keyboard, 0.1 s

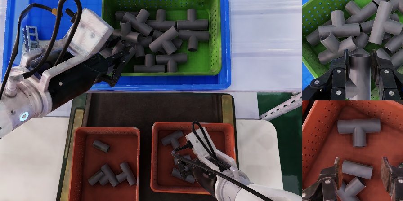R 59 736 45, -30 89 34, 88 13 45, 41. L -89 462 249, 40 64 65, 75 18 -64, 23. Camera 896, -6 96 27, 100 6 0

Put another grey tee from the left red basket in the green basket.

R> a1 f3 x1 L> d1 w3 x23
